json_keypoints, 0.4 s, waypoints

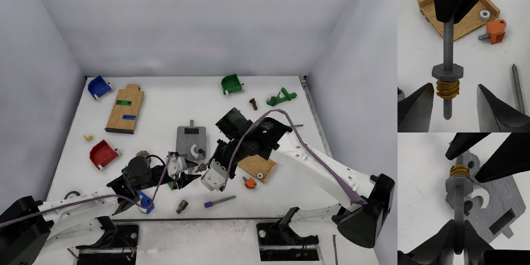R 189 -46 195, -7 55 -83, 49 75 45, 8. L 178 4 157, 30 -95 -11, -95 -29 -7, 37. Camera -109 9 852, 53 -2 -85, -2 -100 1
{"right": {"points": [197.4, -112.5, 295.1, 182.2, -56.7, 189.0, 195.7, -36.0, 201.6]}, "left": {"points": [142.1, 118.3, 169.9, 150.4, -3.8, 154.9, 204.7, 12.6, 159.1]}}

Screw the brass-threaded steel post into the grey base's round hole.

{"right": {"points": [196.3, -109.0, 297.3, 179.2, -46.0, 196.1, 188.6, -31.2, 205.7]}, "left": {"points": [134.9, 139.2, 161.5, 145.6, 17.8, 142.4, 199.8, 35.5, 145.9]}}
